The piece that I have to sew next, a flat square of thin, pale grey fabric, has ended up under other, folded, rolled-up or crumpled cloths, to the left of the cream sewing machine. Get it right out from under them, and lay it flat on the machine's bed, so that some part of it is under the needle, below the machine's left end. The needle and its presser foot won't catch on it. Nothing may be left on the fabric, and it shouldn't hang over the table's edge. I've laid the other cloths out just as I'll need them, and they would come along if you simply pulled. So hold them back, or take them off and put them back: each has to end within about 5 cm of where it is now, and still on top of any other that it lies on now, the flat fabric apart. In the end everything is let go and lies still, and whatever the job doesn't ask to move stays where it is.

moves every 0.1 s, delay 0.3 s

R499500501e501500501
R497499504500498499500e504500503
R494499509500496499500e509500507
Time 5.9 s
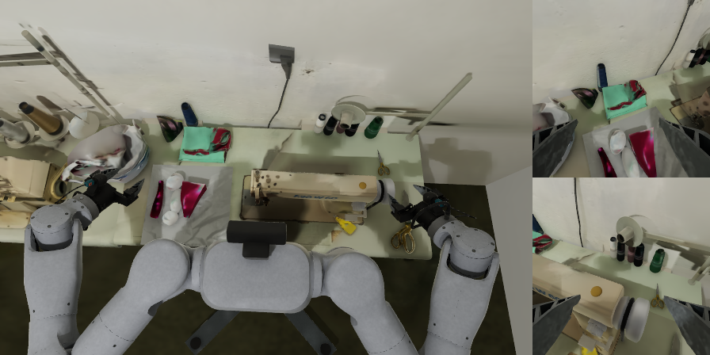C572 R594719315474560576595500533082e580688195 L395720324534559573591498459083e395676203

R491498513501494498500e514499510
R488498517501492498500e517499514
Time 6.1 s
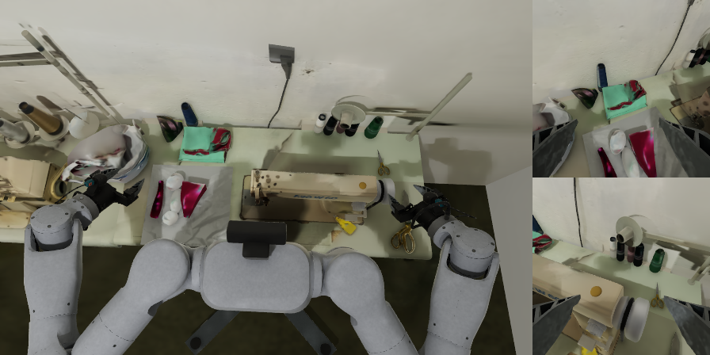C572 R594719315474560576594499533082e580688196 L395720324534559573591498459083e395676203

R485497521501490497500e522499518
R481496525502489496500e525498523
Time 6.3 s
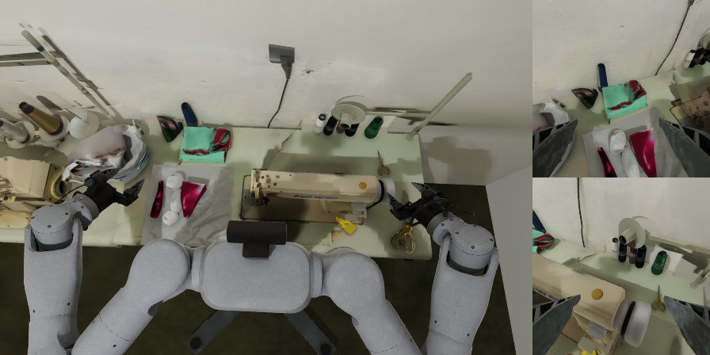C572 R592719317472560575593498536082e582688197 L395720324534559573591498459083e395676203

R476495527502487495500e526497526
R473495529502486495500e528496531
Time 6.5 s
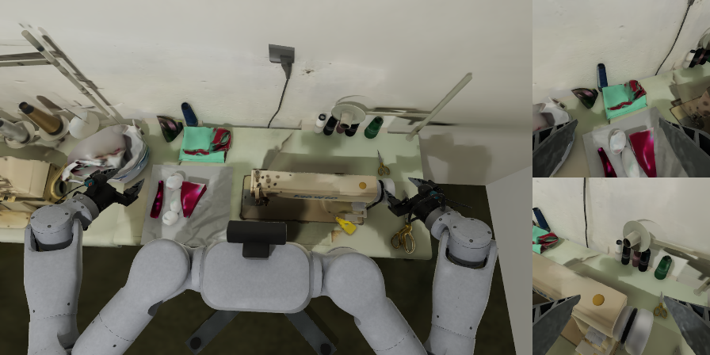C572 R590719321469560574591497541082e586688200 L395720324534559573591498459083e395676203

R469494530502484495500e529494536
R464494531502483494500e529492541
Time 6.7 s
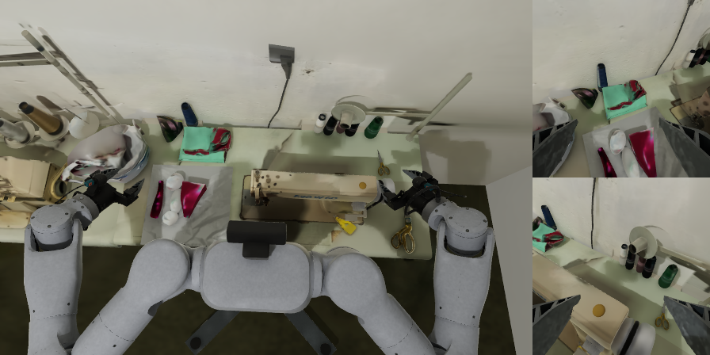C572 R586718326465560572587493548082e591688204 L395720324534559573591498459083e395676203

R459494531502482493500e527491546
R455493530503480492500e525489550
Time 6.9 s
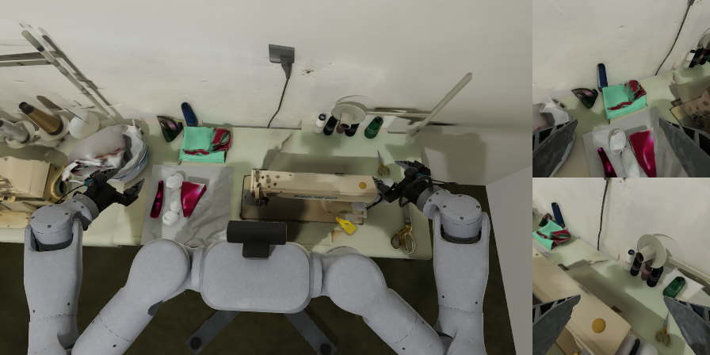C572 R580717332460560569582490556082e596687211 L395720324534559573591498459083e395676203

R451493529503480491500e522486554
R447494527503479491500e518484557
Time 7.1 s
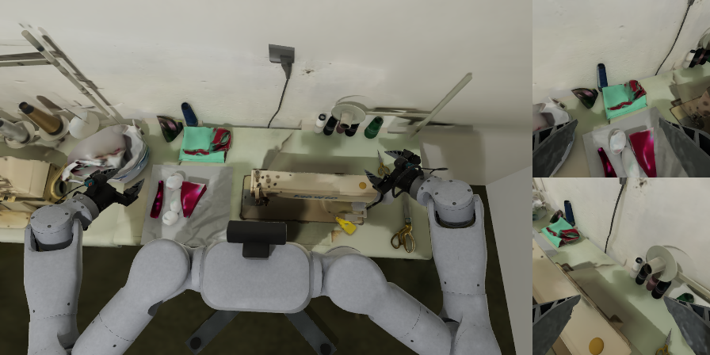C572 R575716336456561566576487563082e600686216 L395720324534559573591498459083e395676203

R443495524504478491500e513482560
R441495520504478490500e508480562
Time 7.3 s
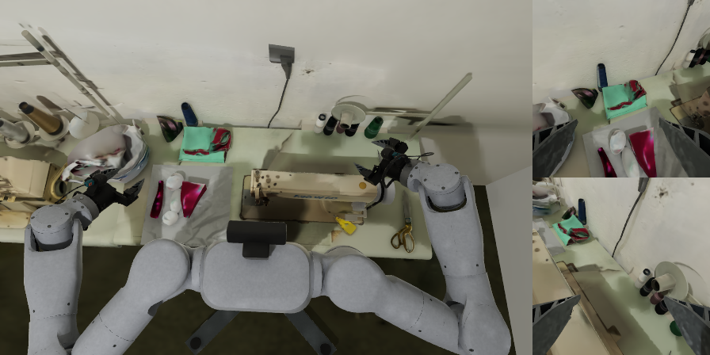C572 R564714344450562560564480574082e606683229 L395720324534559573591498459083e395676203

R438497516504478489500e502477563
R435499512504477489500e496476565
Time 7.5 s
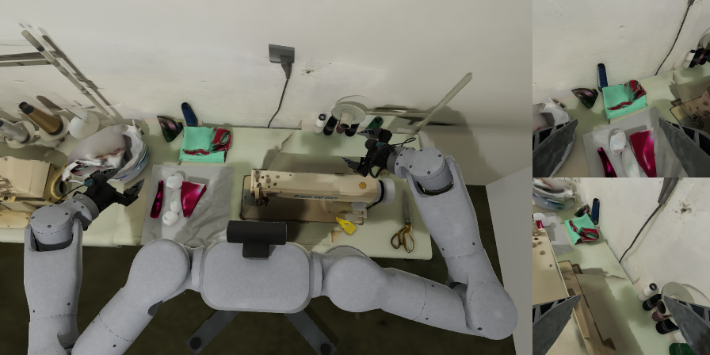C572 R554713349445564554551475582082e610680240 L395720324534559573591498459083e395676203

R434501507504476488500e489474564
R434501503505477488500e482472562
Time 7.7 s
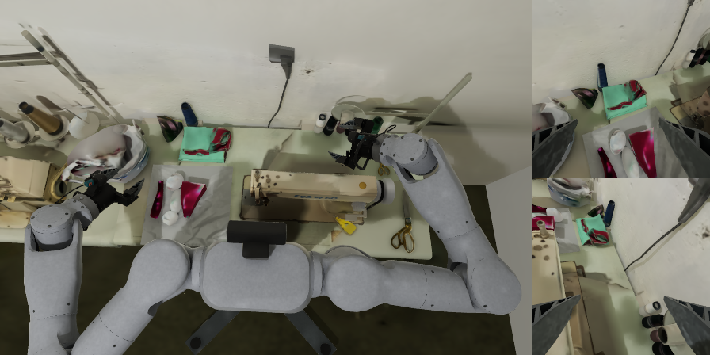C572 R542712353443567547536469588082e611675252 L395720324534559573591498459083e395676203

R433503498505477488500e476471560
R435507493505477487500e470471557
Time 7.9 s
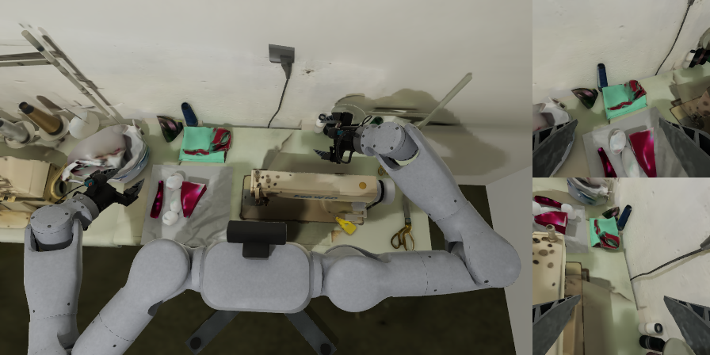C572 R529712355441570540519465592082e610671264 L395720324534559573591498459083e395676203

R437509489506477487500e464471553
R439512484505477487500e459472548
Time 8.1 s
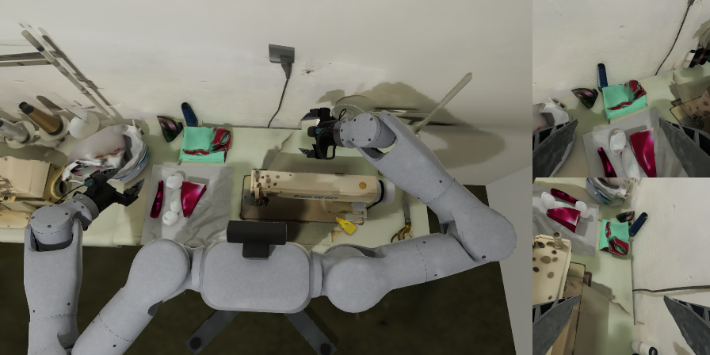C572 R516712355441574533502461592082e606665277 L395720324534559573591498459083e395676203

R442515480505477487500e455473544
R446517477505478487500e451475538
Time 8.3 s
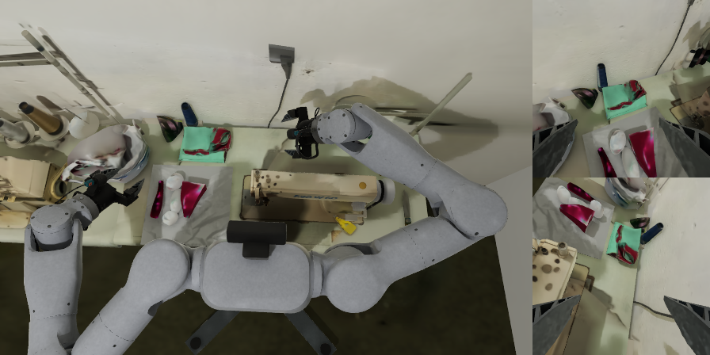C572 R504714354443578527484458589082e600660288 L395720324534559573591498459083e395676203

R451519475505479488500e449476532
R454521473506479488500e447478527
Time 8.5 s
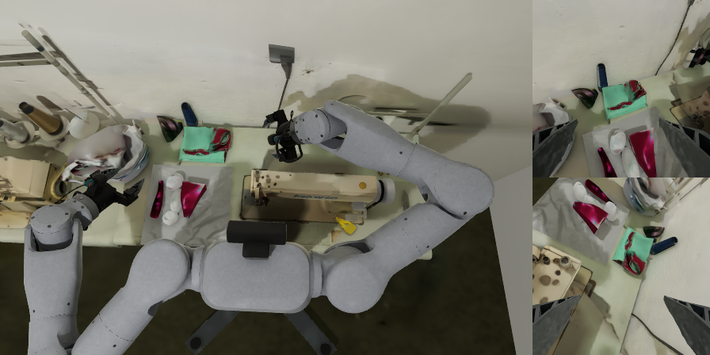C572 R492716351446582521466457584082e592654297 L395720324534559573591498459083e395676203

R460523472506480488500e446481522
R464524470505481488500e446483517
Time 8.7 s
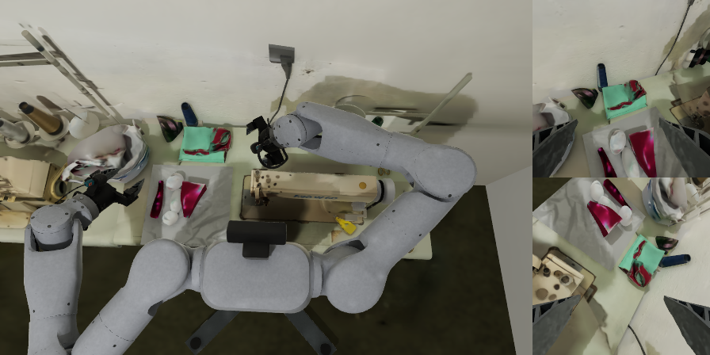C572 R482720346451586516451458576082e583649304 L395720324534559573591498459083e395676203

R469524471505482489500e447486513
R473524472505483490500e449488509
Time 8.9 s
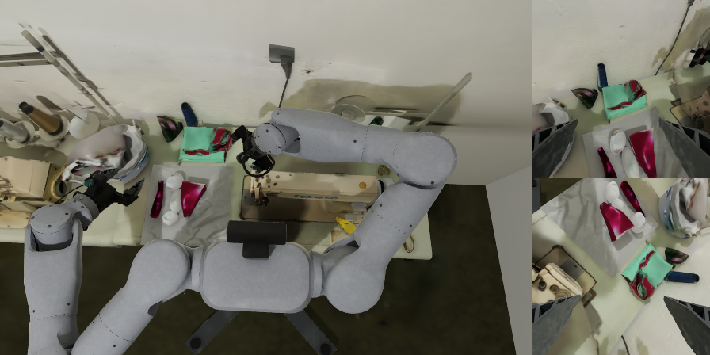C572 R473724341456589513437459566082e572645309 L395720324534559573591498459083e395676203

R478524473504484490500e452491505
R482523475504485490500e455493503
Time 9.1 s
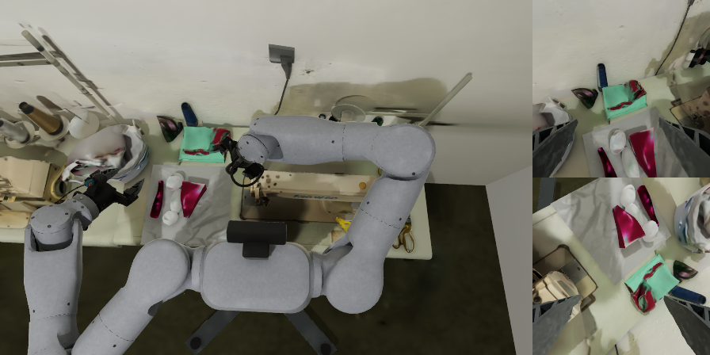C572 R466728335462592511426463556082e562642312 L395720324534559573591498459083e395676203

R485521477504487491500e459495500
R488520479503488492500e464496498
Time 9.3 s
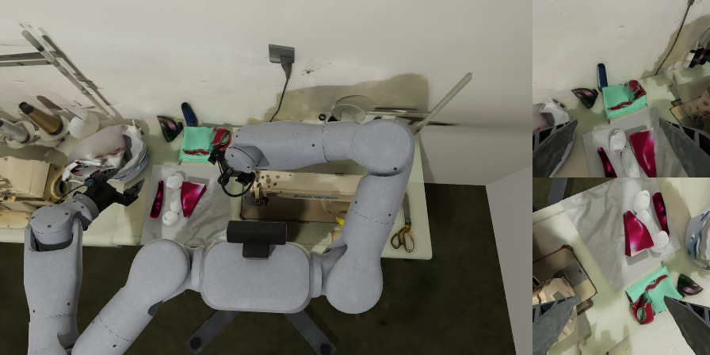C572 R461733330467594509418466546082e552640314 L395720324534559573591498459083e395676203

R491518482503490494500e469497497
R494515485503492495500e474498497
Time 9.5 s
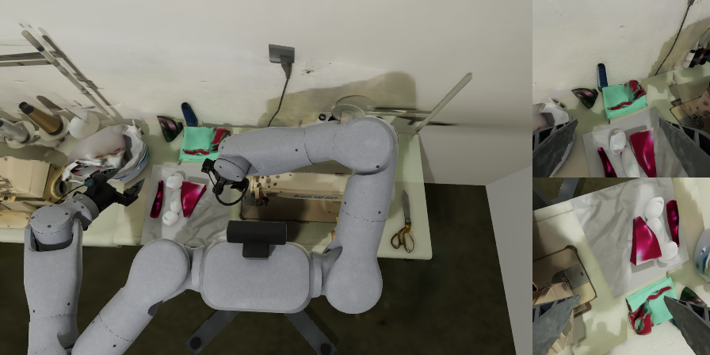C572 R458737325472596509412471537082e544639315 L395720324534559573591498459083e395676203

R496512488502493495500e479499497
R497509491501495497500e485500498
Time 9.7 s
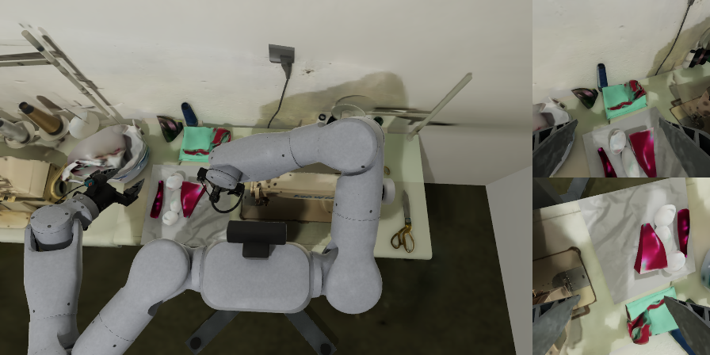C572 R455741321476597509408474529082e537638314 L395720324534559573591498459083e395676203

R498506495501497498500e491500498
R500503498e496500499
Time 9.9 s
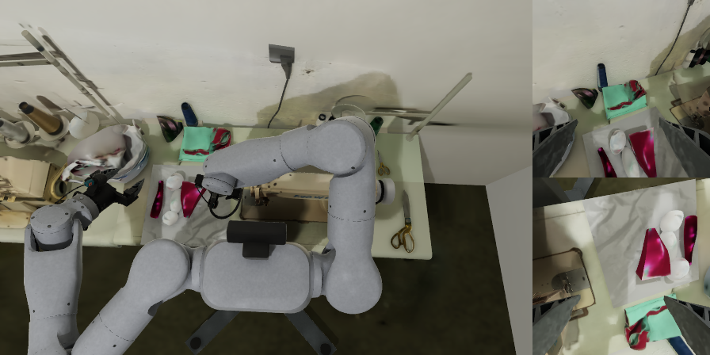C572 R454744318479597509406477524082e533638314 L395720324534559573591498459083e395676203

R500501500
hold
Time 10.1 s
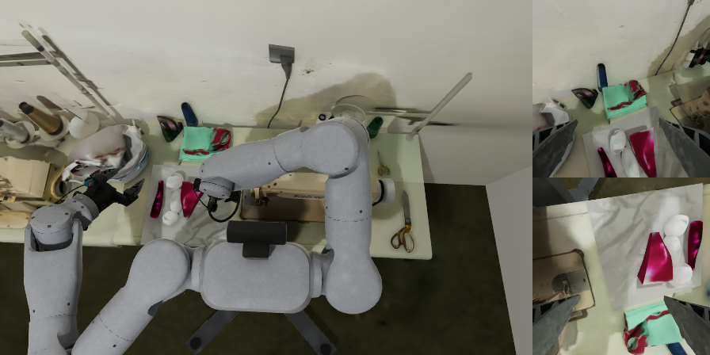C572 R454745316480598509405479521082e530638313 L395720324534559573591498459083e395676203

hold
hold
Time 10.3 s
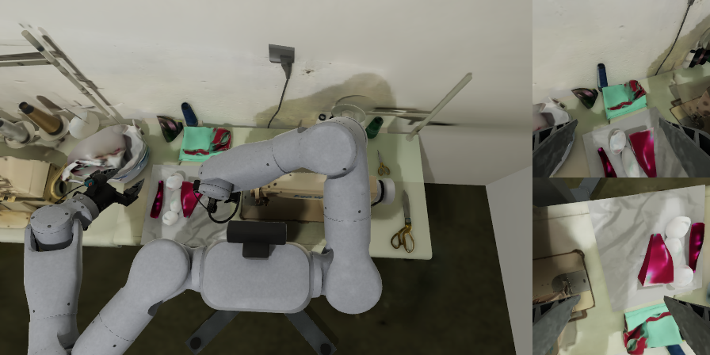C572 R454746316481598509404479520082e529638313 L395720324534559573591498459083e395676203

R501504500501500500493 L504505500499504502500
R501508500502499500493 L507510499498507504500
R502511497 L509513499498509505500
R502511496501498500500 L508512499498508504500
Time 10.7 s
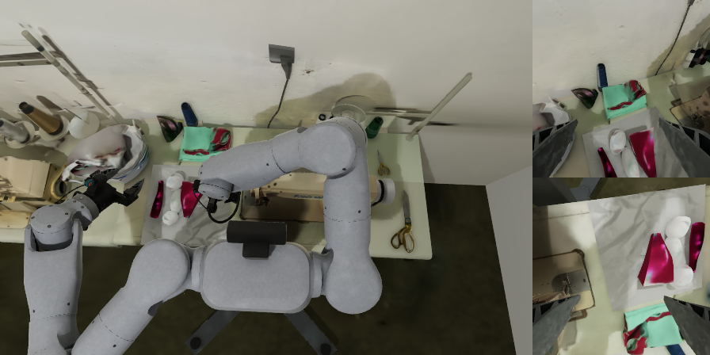C572 R454746316481598510404479520081e529638313 L395720324535559573591499458083e394676204

R502511497501498500492 L509511499497507504500
R502511497501498500492 L509512499497508505500
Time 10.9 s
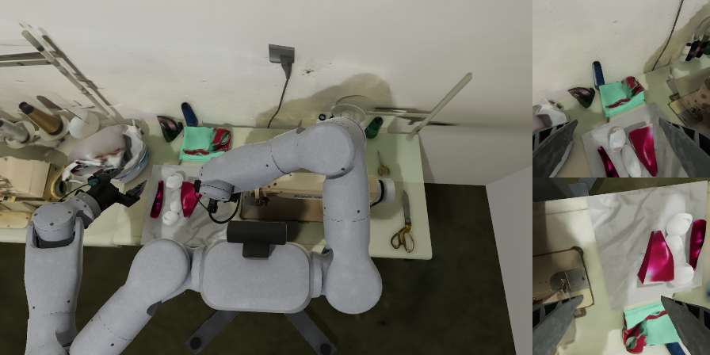C572 R454747317480597511404479519076e528638313 L396722324536561570588501453083e393675205

R502512497502498500500 L510512499498509505500
R502511496 L509511499498508504500
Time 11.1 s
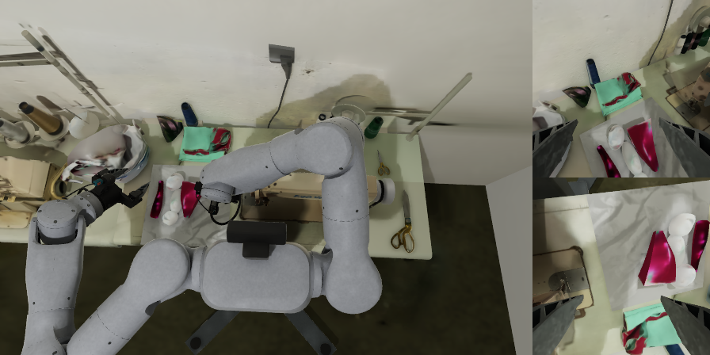C572 R454749316480597512404478518074e528639314 L398724324538563567586503448083e392675206

R502511495501498500492 L509512499497508504500
R501511497501498500492 L509512499497509505500
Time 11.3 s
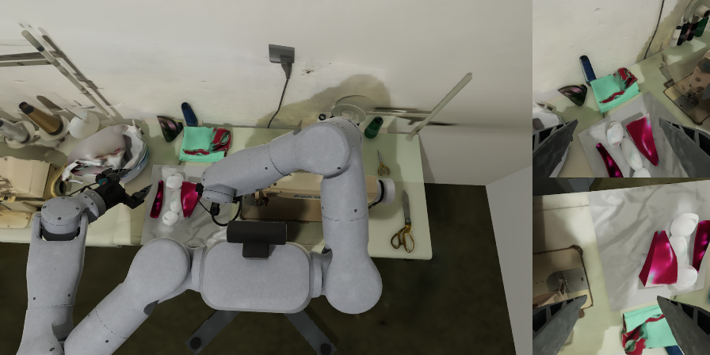C572 R454751317480597513404478517069e527640314 L400727324539566564582506443083e390674208

R502512496501498500495e499510505 L509513499498509505500
R502510497e500510506 L508511499498508504500
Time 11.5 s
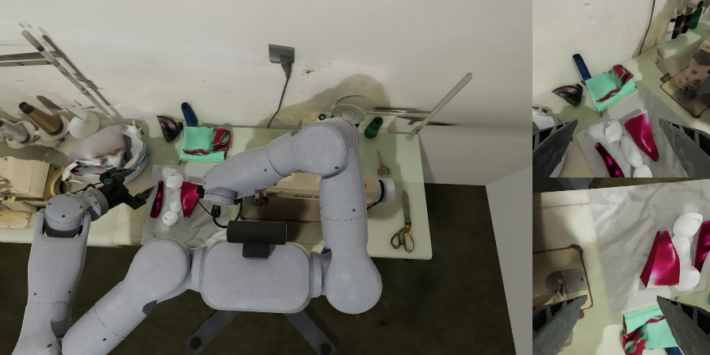C572 R454753316480597514404477515067e526640314 L401729324541568561579508439083e388673209

R502510495500499500492 L509511498497508504500
R502510498502498500492 L509512499498508505500
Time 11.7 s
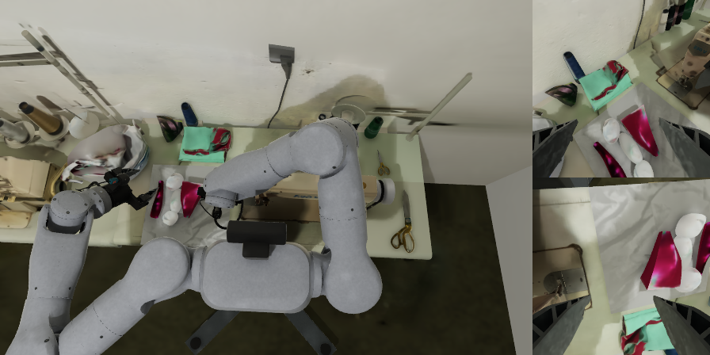C572 R455755316479597516404477514061e525641315 L403731324542571557574510434083e387672212

R502512496502498500495 L510512499498509505500
R502511496 L509511499498508504500
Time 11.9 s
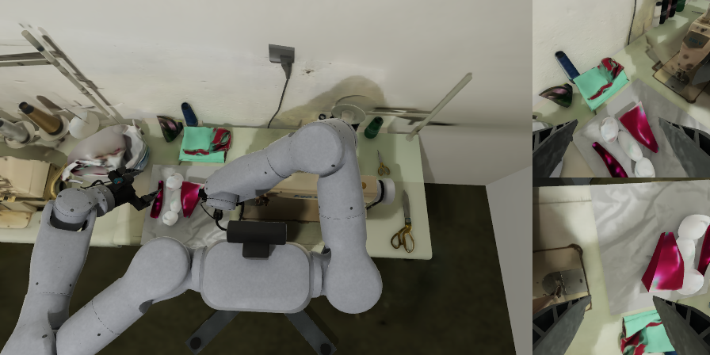C572 R455757316479596516403477513059e525643316 L404734324543573554570511429083e385671214

R502511496501498500492e500511505 L509511499498508504500
R501511497502498500492e500513506 L510512499497509504500
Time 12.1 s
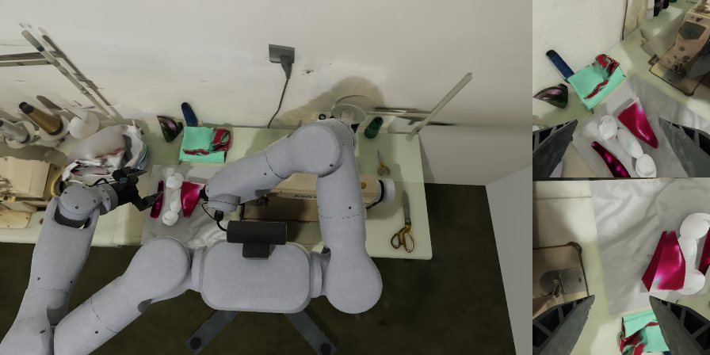C572 R455759316479596518403477511053e525644316 L406736323543575550565513425083e384671216

R502512494500499500495 L511513498497509504500
R502510496500499500500 L509511499498508504500
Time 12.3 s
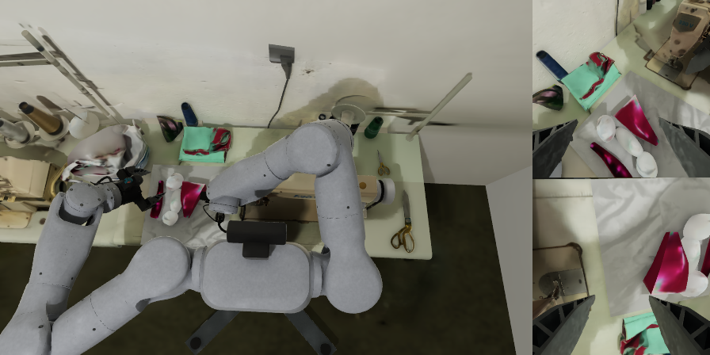C572 R455761316478596519403476510051e524646316 L407738323543577547561514422083e382670218

R502510497501498500492 L509511498498508504500
R502511497502498500492 L510512498497509505500
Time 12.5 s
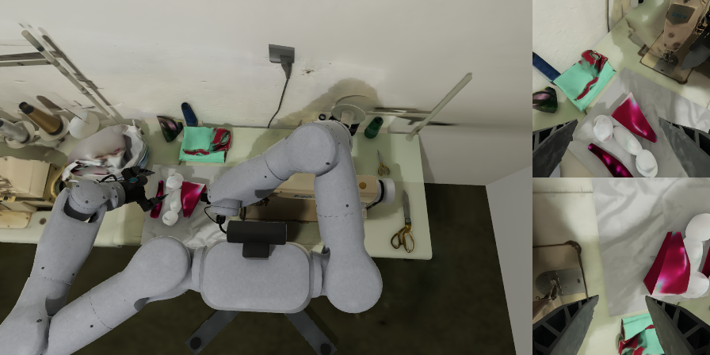C572 R456763315478596520403476508045e524648317 L409741323543579543555514418083e381670221

R502512496501498500495 L510513498497509505500
R501511495501498500500e501514505 L509511499498508504500
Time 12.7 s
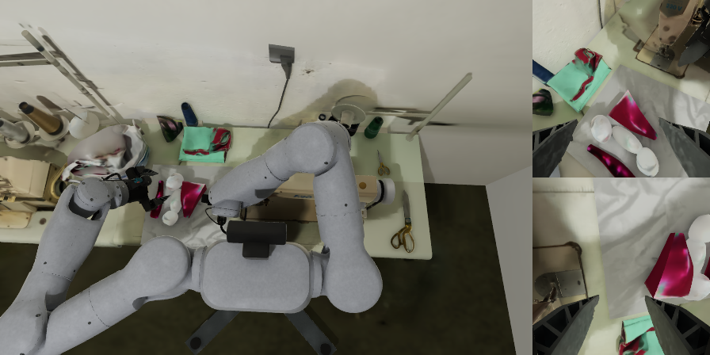C572 R456765315478595520403476507043e523649318 L411743323543581539550515415083e379670223

R501511497501498500494e502515506 L509511499498508504500
R501511495500499500494 L510511499498509505500
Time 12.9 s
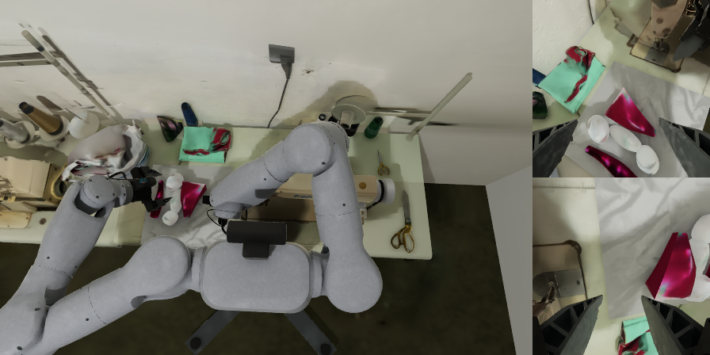C572 R456767315478595522403476506038e522650318 L412745323542584535544515412083e378670226

R501512498 L511512498497509505500
R500511498501499500500 L510510498498508504500
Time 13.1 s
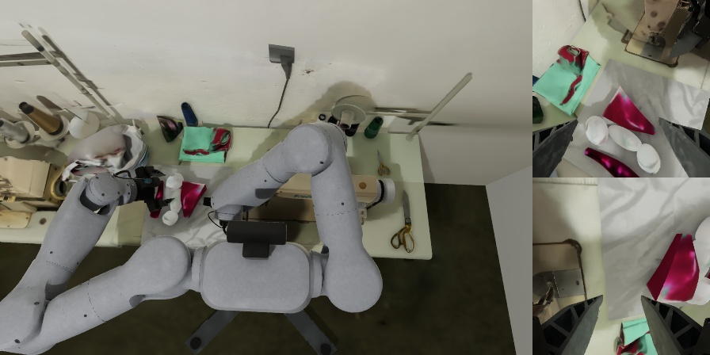C572 R456769315477595523403476503036e522652319 L414748323541585532539515409083e376670229

R500512498502500500500 L509510499498508504500
R500513498502500500500e500518505 L509512499497509505500
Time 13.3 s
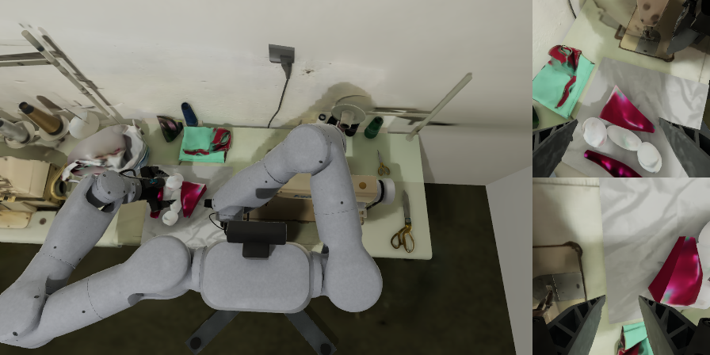C572 R457771314477595523403476503032e522655319 L416750322540587528532515407083e375670232

R500514497502500500500e502521505 L510512499497509505500
R501513497 L509511499498508504500
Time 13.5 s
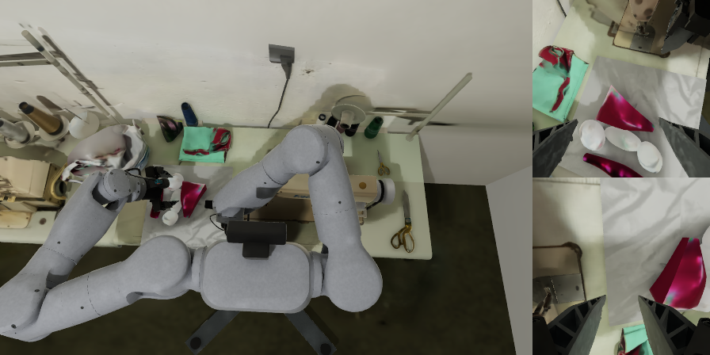C572 R457774314477594524403476503032e521656320 L417752322538589525527515405083e374670235

R501514498501501500500 L508511499498508504500
R500514499 L509512498498509505500
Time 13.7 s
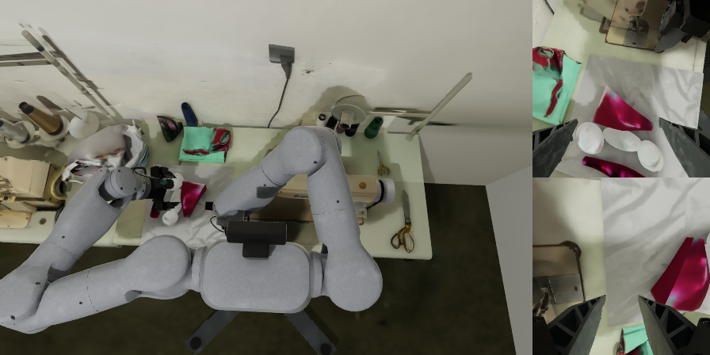C572 R457776314477594526403476501032e520659320 L419755322536591521520514403083e373670239

R500515497501500500500 L510512499498509505500
R500513499502501500500e501519503 L509511498497508504500
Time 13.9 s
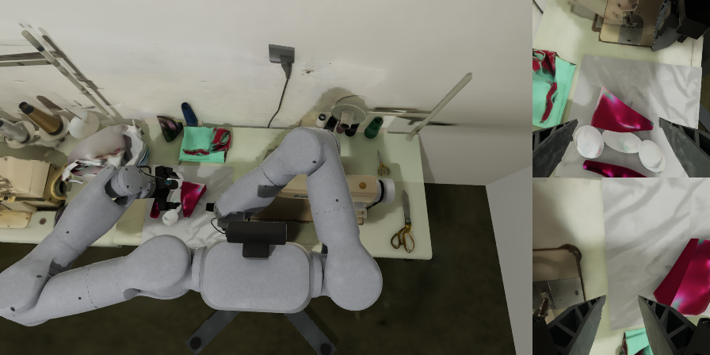C572 R457779314477594527403476502032e520663321 L421757322534592518514514402083e372671243

R500513498e502521503 L509511498497508504500
R500515496500501500500 L508512499498508505500
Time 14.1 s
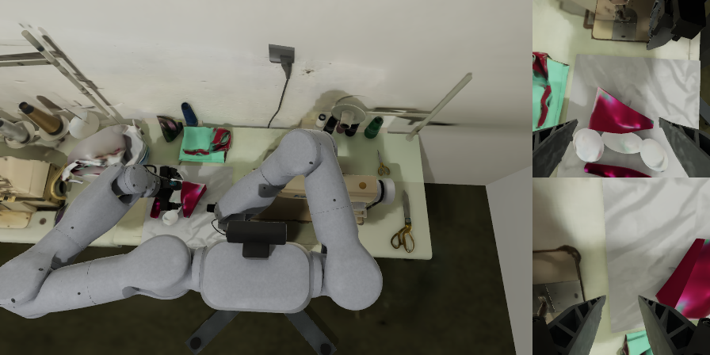C572 R457781314478593528403476502032e519664321 L421759322532593515509513401083e372672246

R500515499502501500500 L509513498497509505500
R499513498 L508511497497508504500
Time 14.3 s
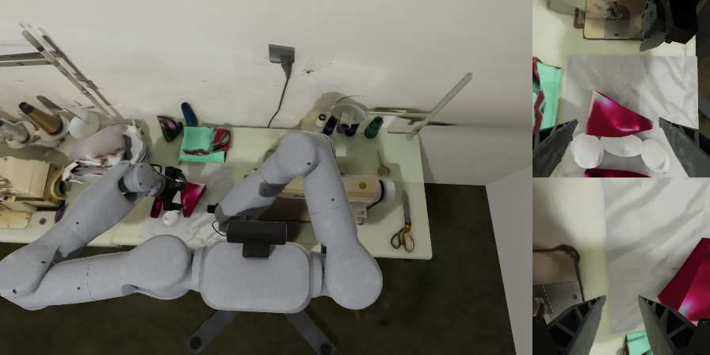C572 R457784314478593530403476502032e519668321 L424761322529595511501511401083e371673251

R499513497501500500500e501519501 L507511499498508504500
R500514499502501500500e503521501 L507513499497509505500
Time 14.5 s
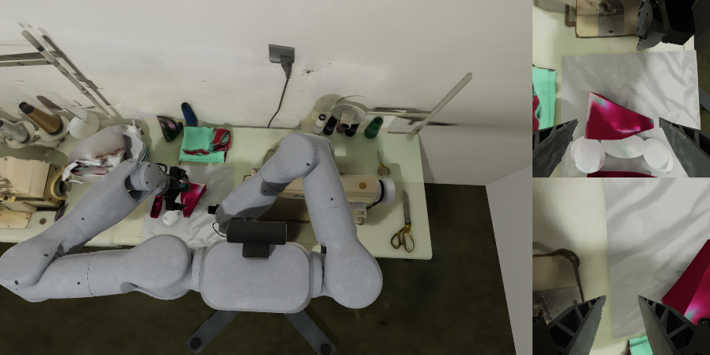C572 R457787314478592532403476502032e519671321 L425764322526596508495510401083e371674255

R501516497501502500500 L508514498497509505500
R501513498 L507511498498507504500
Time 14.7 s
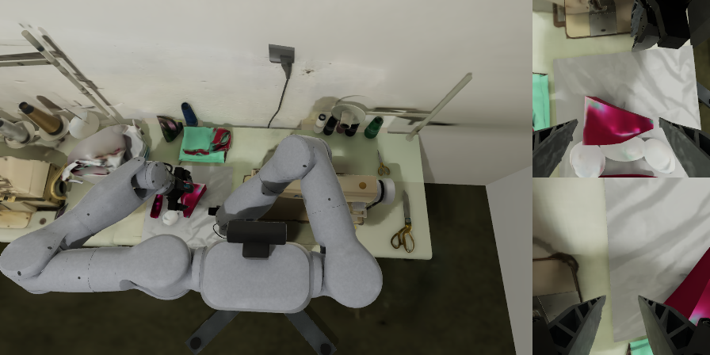C572 R457789314478592533403476502032e518674321 L426766321524597505489508401083e371675259

R500512498501500500500 L505511498498507504500
R500513499502500500500e502518499 L505513499498507504500
